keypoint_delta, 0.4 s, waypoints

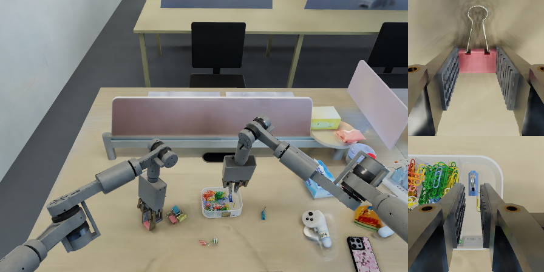R 117 831 687, -2 97 25, 100 0 8, 13. L -181 899 587, -14 98 -16, 71 -1 -70, 31. Camera 918, 1 65 76, 100 -1 0

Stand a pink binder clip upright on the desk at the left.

R500500500496501499505501500 L481478487523506534529505527
